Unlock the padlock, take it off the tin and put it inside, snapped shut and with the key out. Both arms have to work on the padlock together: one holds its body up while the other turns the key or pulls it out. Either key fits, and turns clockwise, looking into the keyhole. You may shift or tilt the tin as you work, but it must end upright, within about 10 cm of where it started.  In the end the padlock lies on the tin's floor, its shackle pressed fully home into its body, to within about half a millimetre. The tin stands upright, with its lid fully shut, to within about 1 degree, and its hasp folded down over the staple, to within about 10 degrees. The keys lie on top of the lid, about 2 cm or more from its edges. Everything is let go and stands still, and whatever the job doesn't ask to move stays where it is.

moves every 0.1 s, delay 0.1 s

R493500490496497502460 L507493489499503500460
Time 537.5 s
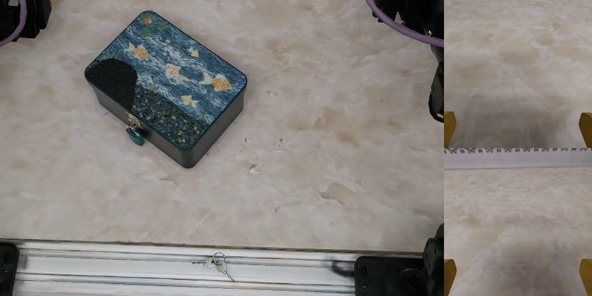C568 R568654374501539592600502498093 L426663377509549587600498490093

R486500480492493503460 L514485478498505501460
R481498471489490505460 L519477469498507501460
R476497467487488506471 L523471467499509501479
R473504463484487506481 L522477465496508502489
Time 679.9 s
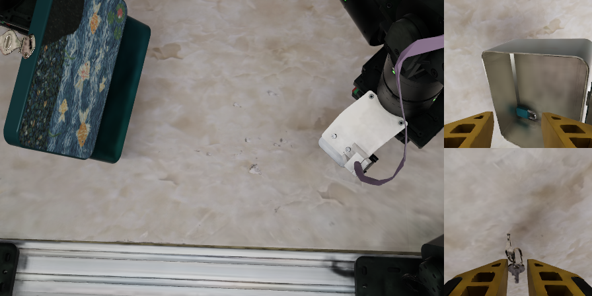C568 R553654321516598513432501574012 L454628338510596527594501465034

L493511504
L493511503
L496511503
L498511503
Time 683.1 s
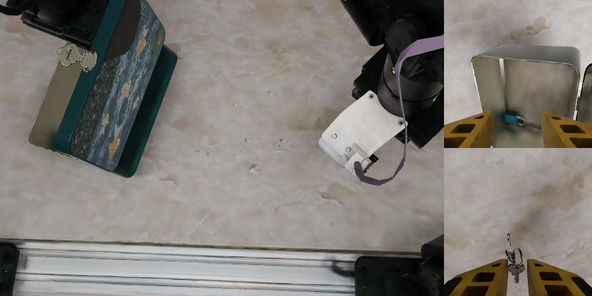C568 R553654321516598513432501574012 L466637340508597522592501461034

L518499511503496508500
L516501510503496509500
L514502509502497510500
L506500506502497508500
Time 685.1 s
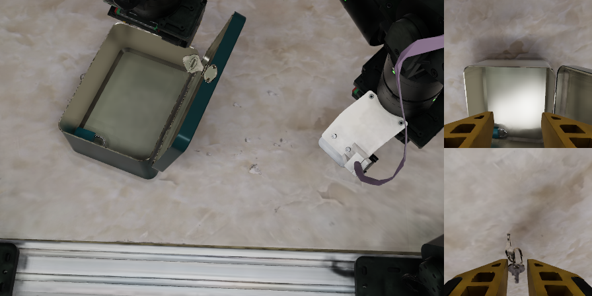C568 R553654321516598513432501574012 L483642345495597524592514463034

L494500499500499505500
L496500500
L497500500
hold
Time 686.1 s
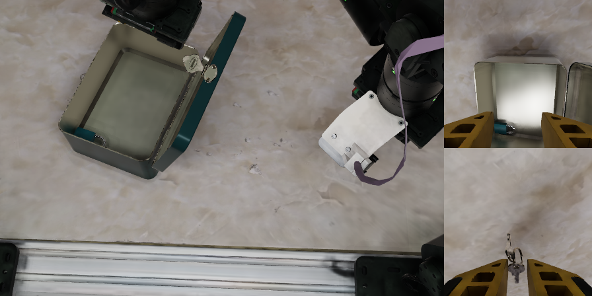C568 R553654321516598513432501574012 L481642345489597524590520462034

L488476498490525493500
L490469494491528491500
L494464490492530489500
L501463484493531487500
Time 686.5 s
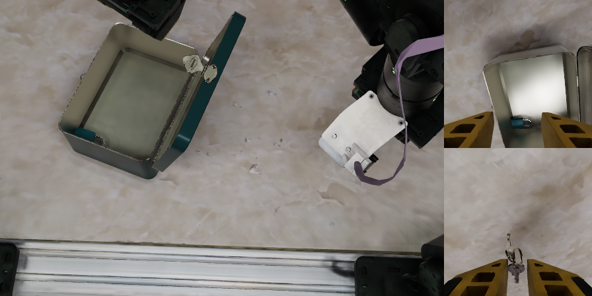C568 R553654321516598513432501574012 L477639347494598516581515443034

L506466480493531487500
L510469477493531487500
L511470477493531486500
L512471476494530485500
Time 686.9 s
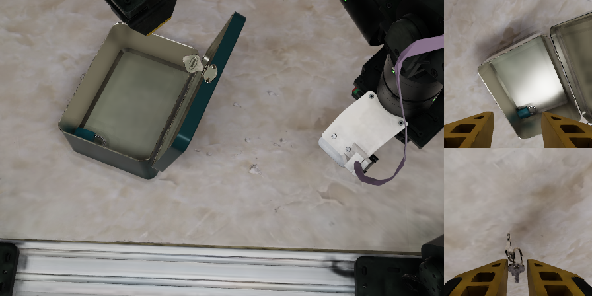C568 R553654321516598513432501574012 L478633344504600509564505423034

L513471476495530485500
L514474476497530484500
L516477477498530483500
L516480478498530482500
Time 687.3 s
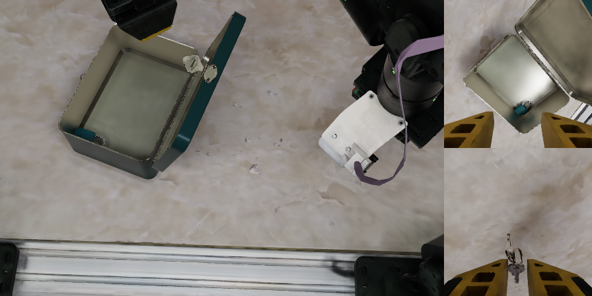C568 R553654321516598513432501574012 L481629340513599501542496409034

L517484479499530481500
L518487480500530481500
L519490480500530480500
L520491482502529479500
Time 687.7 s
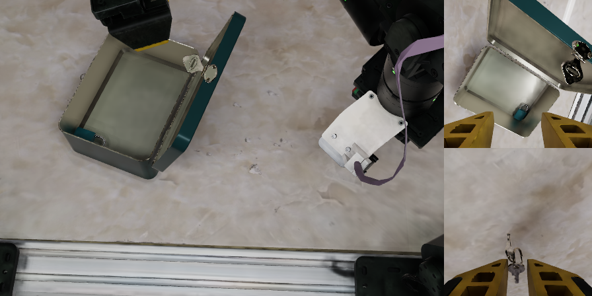C568 R553654321516598513432501574012 L483627335521598493517490402034

L522491484503529477500
L519489488503522480500
L519487489504521480500
L519487490504519480500
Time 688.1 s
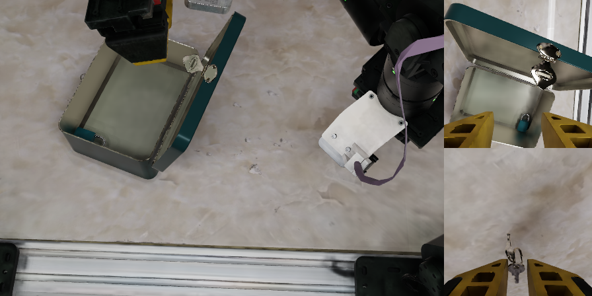C568 R553654321516598513432501574012 L486629331528595487495488401034

L518488489504519480500
L517488489504519480500
L517487489505519480500
L517487489505519480500
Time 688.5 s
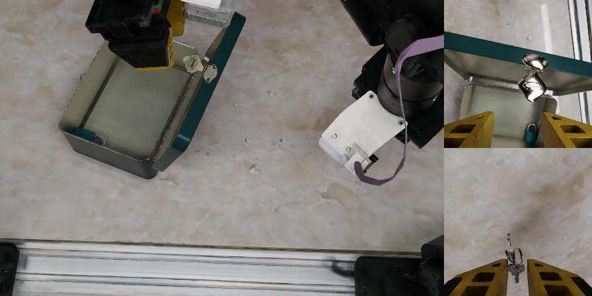C568 R553654321516598513432501574012 L489630330534592483480490403034

L516486490504516481500
L514485492503512483500
L511485493503508486500
L509485493502506487500
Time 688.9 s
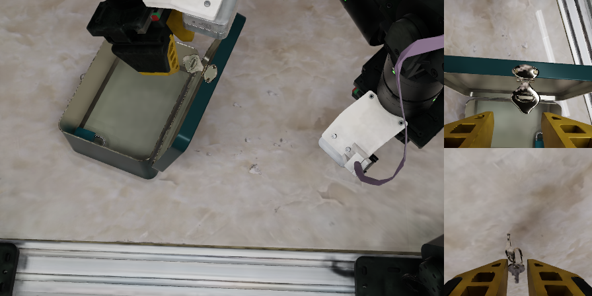C568 R553654321516598513432501574012 L491630329539590481468493405034

L508485493501505488500
L508486493501504489500
L507487495501503490500
L506491496500502493500
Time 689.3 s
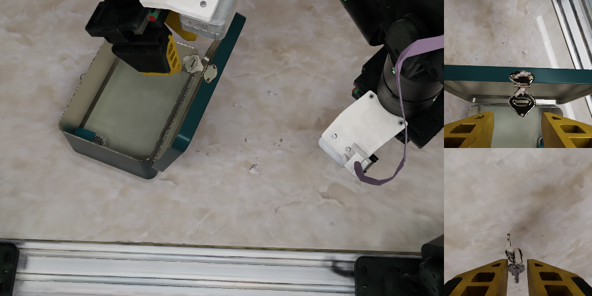C568 R553654321516598513432501574012 L492628328543588481465497406034

L504496498499502496500
L503500499
hold
L500502500
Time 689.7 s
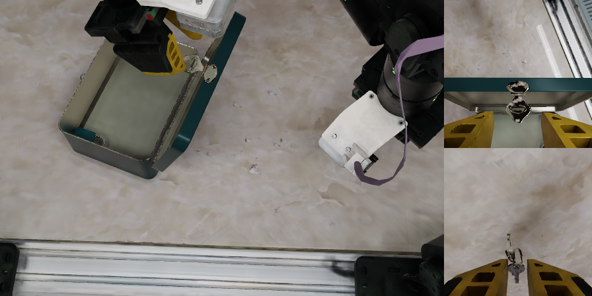C568 R553654321516598513432501574012 L493626327548585480463498407034

L500502501
L500502501
L500502501
L500502501
L499502501
L499502501
L500502501
L500502501
L500502501
L500502501
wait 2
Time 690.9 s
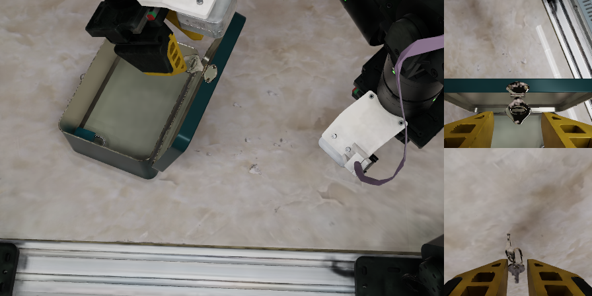C568 R553654321516598513432501574012 L493626327548585479463498407034

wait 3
L499502501
L498505501501499500500
L500508499
L501511498
L501511498
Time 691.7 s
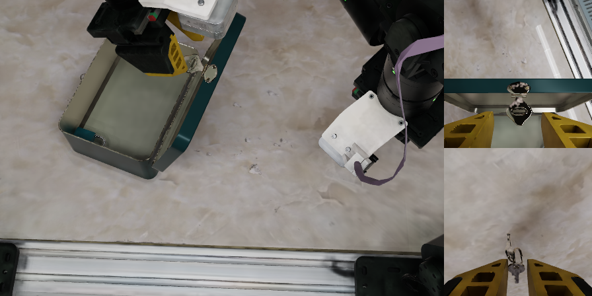C568 R553654321516598513432501574012 L493627327547585479463498407034

L501509499
L501506499501499500495
L500505498501499500495
L499504498500499501495
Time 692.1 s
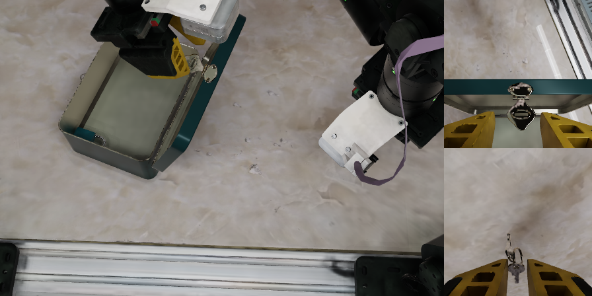C568 R553654321516598513432501574012 L494629327548585479463498407032

L499504498
L499504498
L498504498
L498502499
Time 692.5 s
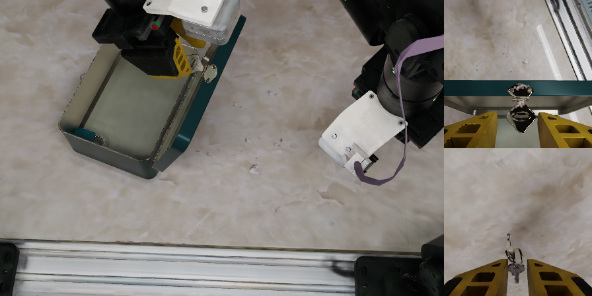C568 R553654321516598513432501574012 L494630327547586479463498407029

hold
L500497500501499499495
L500497500501499499495
L500497499501500499495
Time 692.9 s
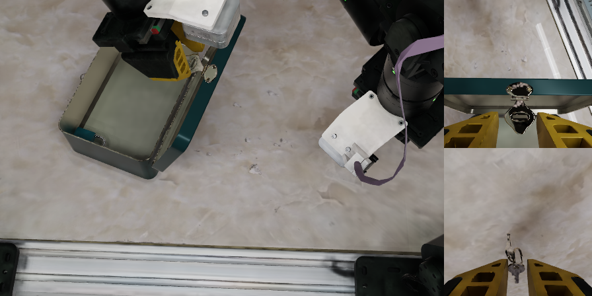C568 R553654321516598513432501574012 L493631327547586479464497407026

L500496500501500499495
L500496500501500499495
L500496500501500499495
L500496500501500499495
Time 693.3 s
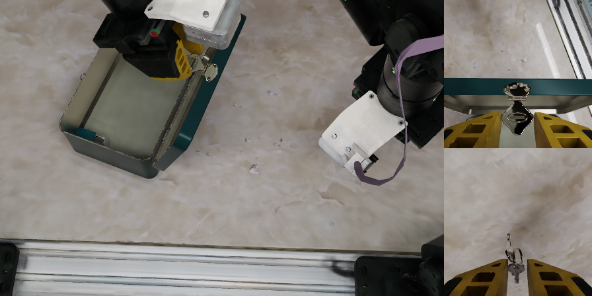C568 R553654321516598513432501574012 L493631326546586479464497407023

L500496500501500499495
L496496501501501499508
L492496502
L486497504
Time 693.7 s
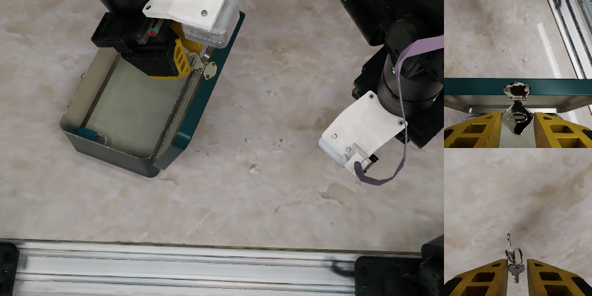C568 R553654321516598513432501574012 L493630327547586480465498407023

L481498505499501499500
L473500507
L469502507498502499500
L466505505497503498500
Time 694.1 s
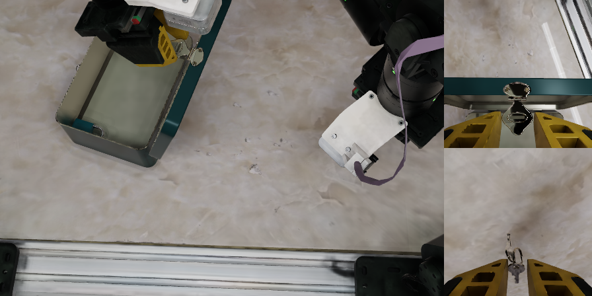C568 R553654321516598513432501574012 L489629330549586484467501406023

L465507504496504498500
L464510503496505498500
L463515503496506499500
L462522502496506500500
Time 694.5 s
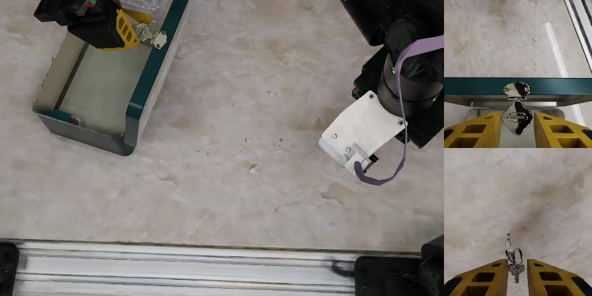C568 R553654321516598513432501574012 L479629335552584484468502405023

L461527501496506501500
L462535500495506503500
L462542500495506505500
L464550500494505507500
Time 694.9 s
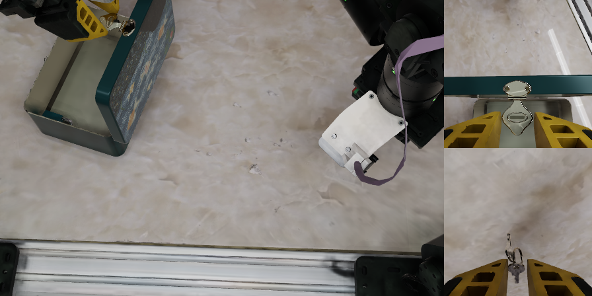C568 R553654321516598513432501574012 L470630339560579485468506405023

L464558500494505510500
L466563499493504512500
L470563498492504513500
L477550497492504510500
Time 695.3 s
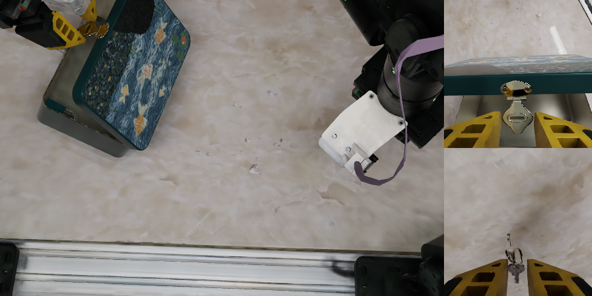C568 R553654321516598513432501574012 L463640341559579485467507406023

L484537498493503505500
L489529498494502502500
L491525498494501501500
L493523498494501501500
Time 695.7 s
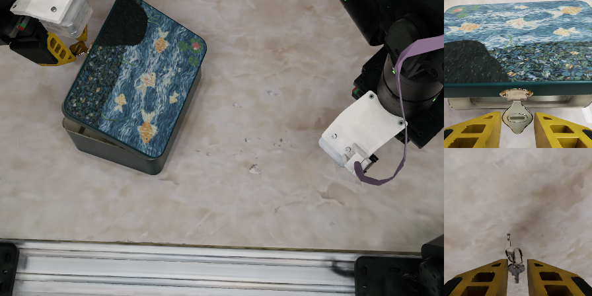C568 R553654321516598513432501574012 L458649341554582483465504407023

L494522497494502500500
L495523497494502500500
L495523497494501500500
L495522497493501500500
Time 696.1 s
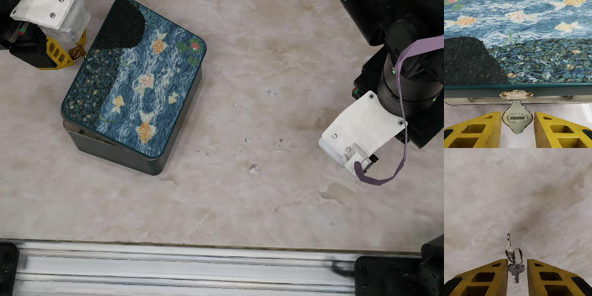C568 R553654321516598513432501574012 L457652341554582483464504407023

L496519497493501500500
L496516496493501500500
L496514495493501500500
L496513495493500500500
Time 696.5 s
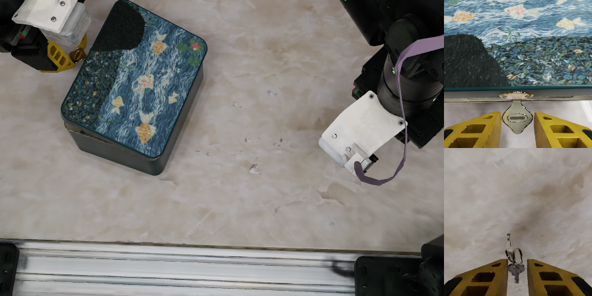C568 R553654321516598513432501574012 L457654342554582482464504407023

L497513495493500500500
L496513495493500500500
L497511495494500500500
L499506494495500500500
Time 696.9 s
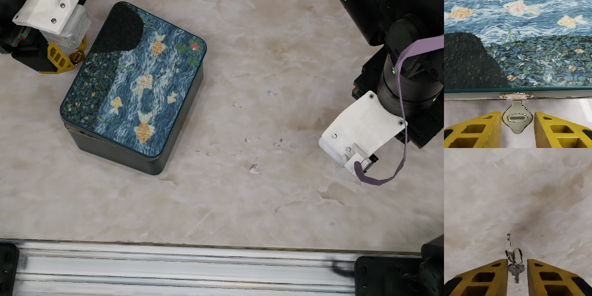C568 R553654321516598513432501574012 L456656342553582481463502407023

L500502494496500499500
L501500494496500499500
L501500494497500499500
L501499495497500500500
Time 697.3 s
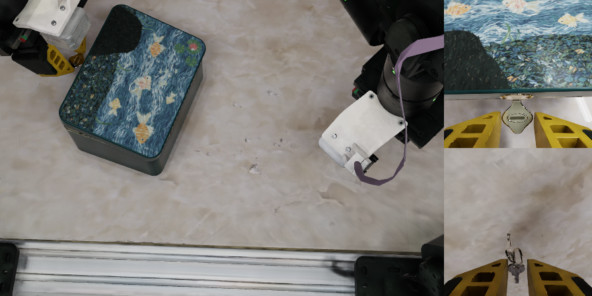C568 R553654321516598513432501574012 L456657342553582480463501407023

L501498495
L501498496
L501498496
L501498496
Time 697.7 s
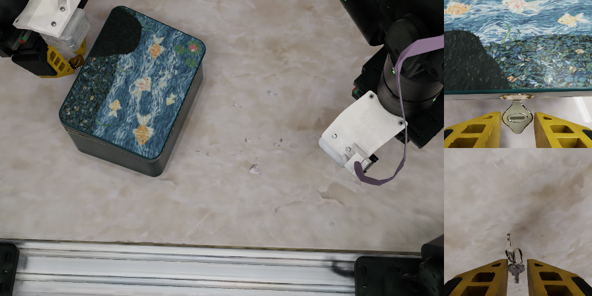C568 R553654321516598513432501574012 L456657342553582479463500407023

L501498498
hold
hold
hold
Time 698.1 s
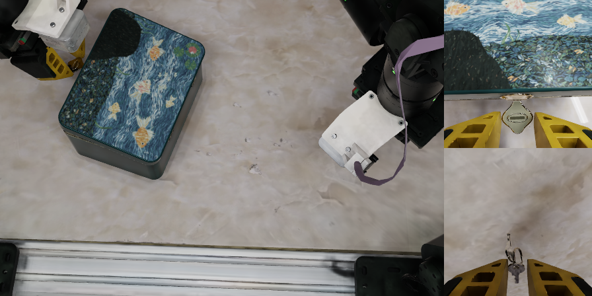C568 R553654321516598513432501574012 L456657341553581477463498407023

hold
L500499502
L500499502
L500499502
L500499502
L499503501501499500500
L497506501501498500500
L497513501501497500500
L497519500501496500500
L497523501501495499500
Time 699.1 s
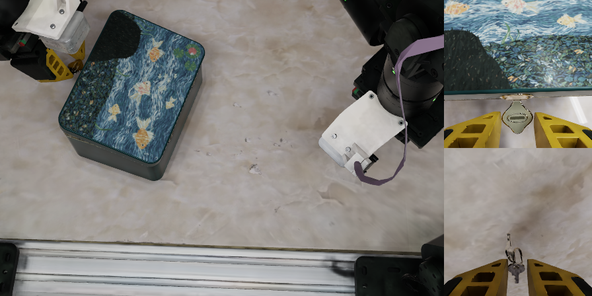C568 R553654321516598513432501574012 L455658340553581477464497407023

L498523504501495498500
L499518506502496498500
L500515507502497497500
L500512506501497495500
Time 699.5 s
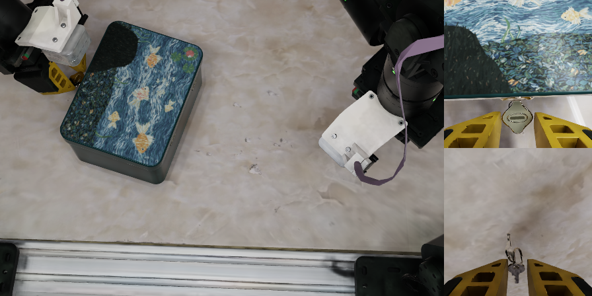C568 R553654321516598513432501574012 L455663339555580477466496406023

L501511506501497493500
L502511506501498492500
L502510505502499491500
L503509505502499491500
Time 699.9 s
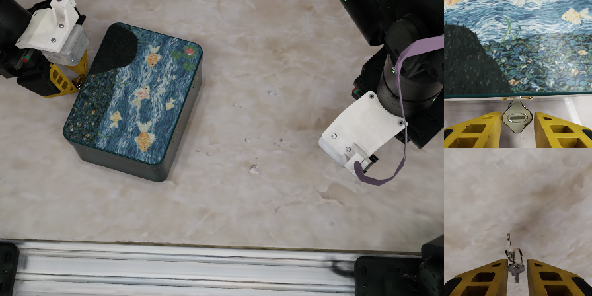C568 R553654321516598513432501574012 L455665339559577475468495406023

L504508504502499490500
L504509504502500491500
L504508503502500491500
L504508503502500492500
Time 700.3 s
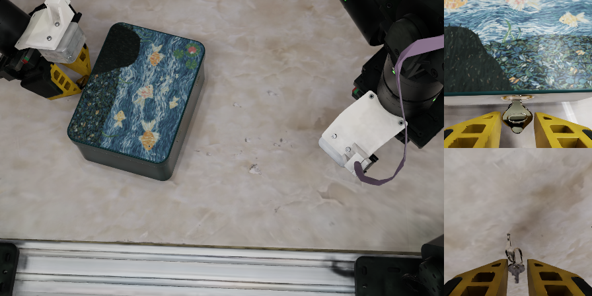C568 R553654321516598513432501574012 L457665339566570474469494405023

L503508502503500493500
L503508502503500494500
L503508502503501494500
L502508503503501495500
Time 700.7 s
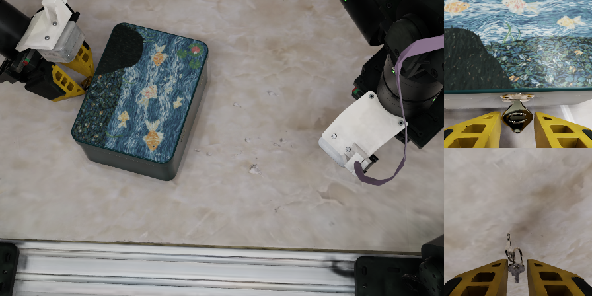C568 R553654321516598513432501574012 L458665338571566473469494405023

L501508503504501496500
L499508503504500498500
L499507503504500499500
L499508503504500499500
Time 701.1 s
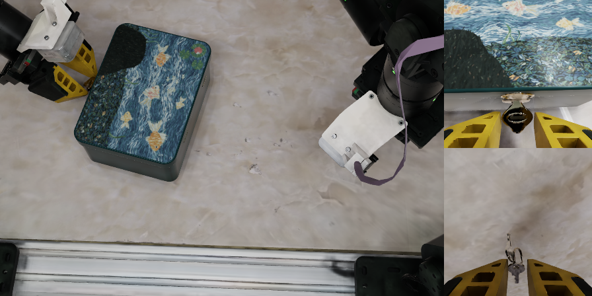C568 R553654321516598513432501574012 L459665338573563472469494405023

L498508503504500500500
L498507504504501500500
L498507504504501501500
L498507504504501502500
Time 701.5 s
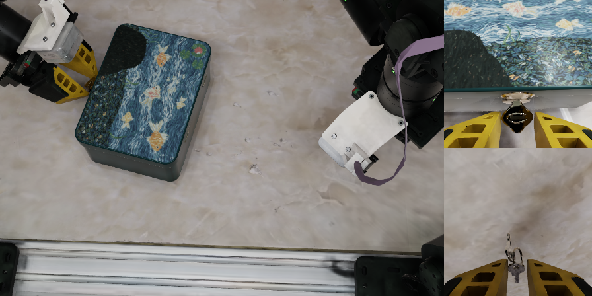C568 R553654321516598513432501574012 L459666338574561473469495405023

L497506504504501502500
L497506503504501503500
L497506503503501503500
L497506503503501503500
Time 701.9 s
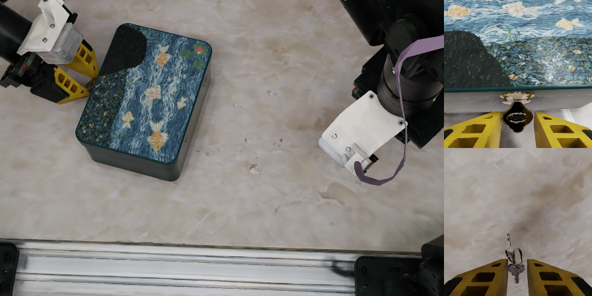C568 R553654321516598513432501574012 L459666338575560473469496405023

L496506503503501504500
L496506503503501504500
L497503501503497505514
L499500500503493506500
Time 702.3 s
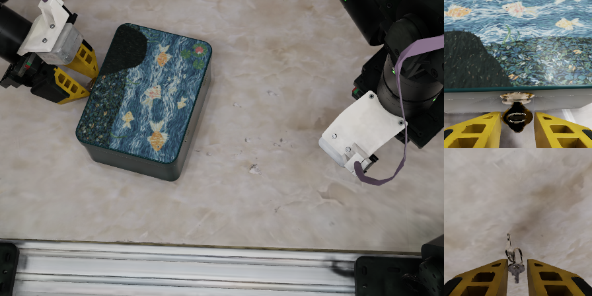C568 R553654321516598513432501574012 L459666338575560474469497405025

L499496500502493505500
L501487504503495503495
L501482507503497502495
L500480504502498502500
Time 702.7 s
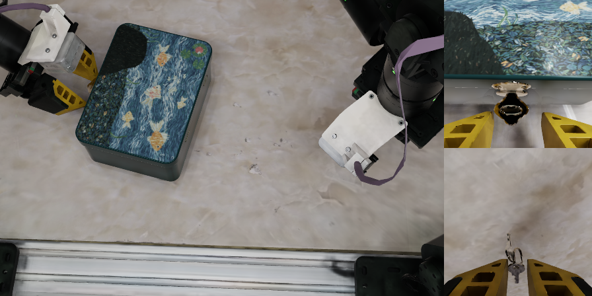C568 R553654321516598513432501574012 L458669337574564478474497404033

L500478503
L500476503
L501478502
L501480501
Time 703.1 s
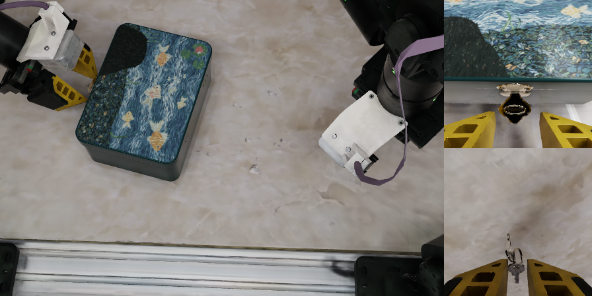C568 R553654321516598513432501574012 L458667338574564480474499403032

L501481501
L501481500
L501481501
L501482500
L501485500
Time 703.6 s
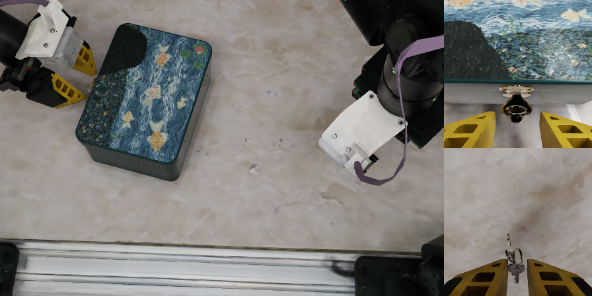C568 R553654321516598513432501574012 L458666339574565480474500403032

L500491497
L500498496497500500500
L500500497
hold
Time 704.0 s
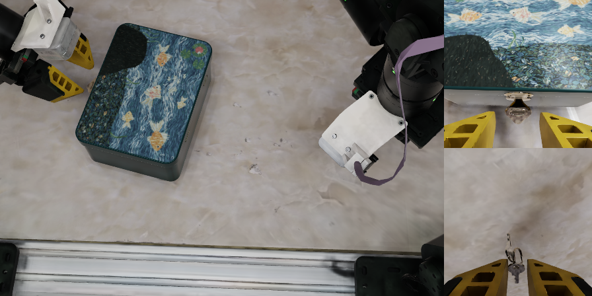C568 R553654321516598513432501574012 L458662339573565480475499403032

hold
hold
hold
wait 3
L502502501500500500483
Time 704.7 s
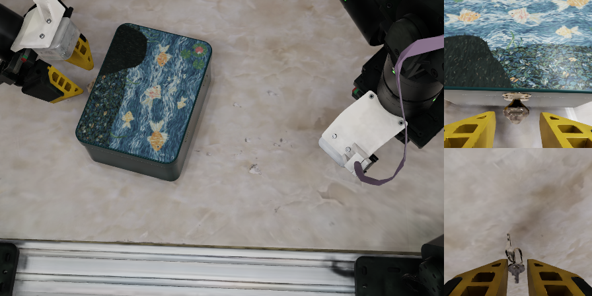C568 R553654321516598513432501574012 L458662338573565480475498403032

L503504502500500500483
L504506502500500500491
L504508502
L503510502
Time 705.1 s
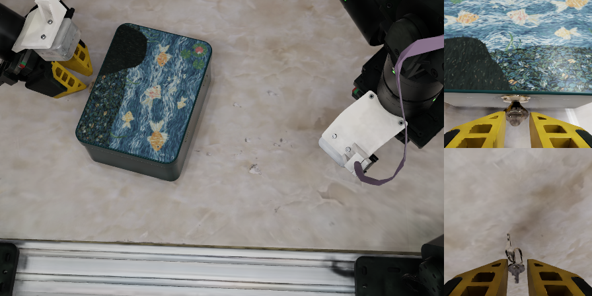C568 R553654321516598513432501574012 L459662338573565479475498403016

L503512502
L503514502
L503515500
L504516498
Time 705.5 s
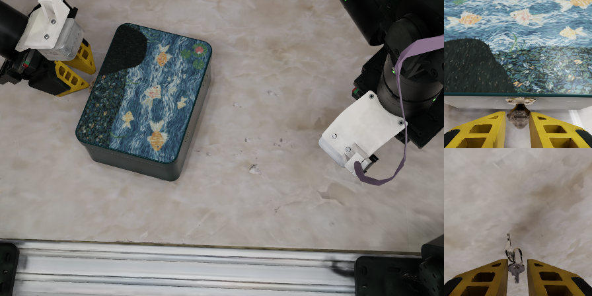C568 R553654321516598513432501574012 L459663339573565480474500403016

L504516497
L504515496
L504515496
L504514496
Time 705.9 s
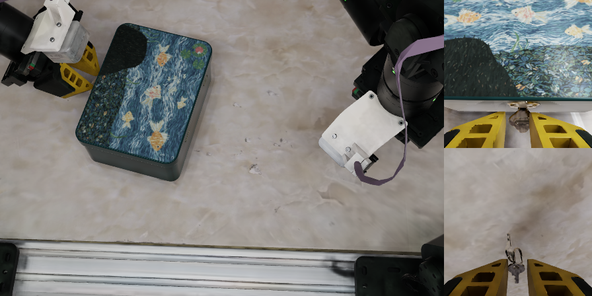C568 R553654321516598513432501574012 L461664339573565481474500403016

L505513496
L504512496
L502512496
L501511496
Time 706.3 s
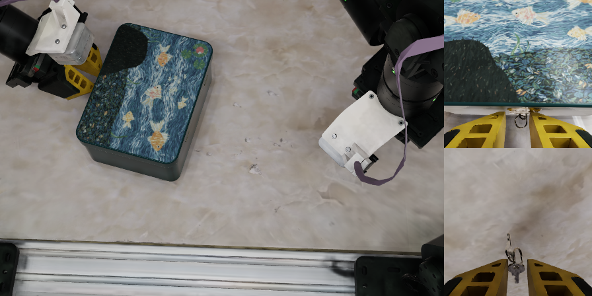C568 R553654321516598513432501574012 L462665339573565481474500403016

L501511496
L501511496
L501511496
L501509497
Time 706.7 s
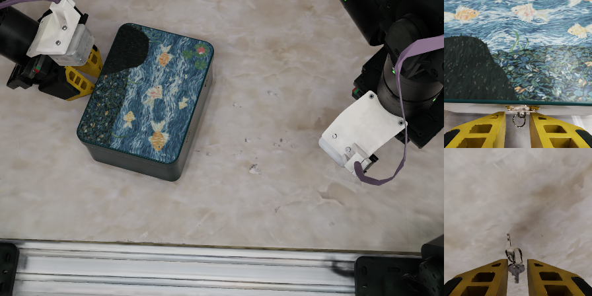C568 R553654321516598513432501574012 L462666339573565481475499403016

L501505499
hold
hold
hold
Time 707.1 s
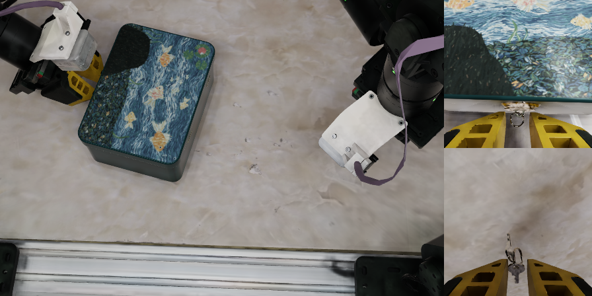C568 R553654321516598513432501574012 L462668338573565480475499403016

hold
hold
R485496501500497500490 L492497501500499500524
R471491501501493500490 L484495502500497501524
